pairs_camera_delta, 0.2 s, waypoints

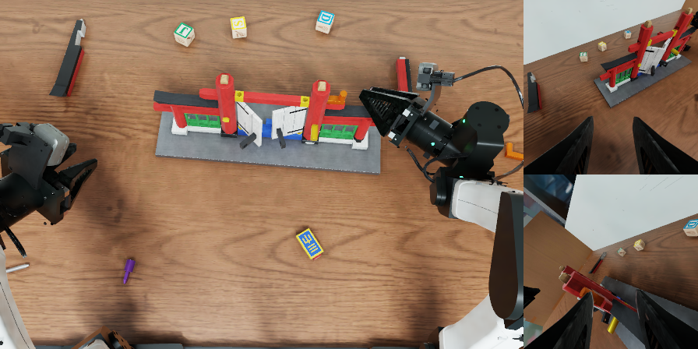R 180 -130 805, -76 -58 29, 50 -25 83, 42. L -264 -23 710, 51 -49 71, 80 56 -19, 41. Camera 885, 1 -33 -94

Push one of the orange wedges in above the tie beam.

R: position x=+10 y=-2 z=+5 rotation rx=-0.6 ry=+1.0 rz=+2.1 grip=+1 | L: position x=+0 y=+0 z=+0 grip=-1
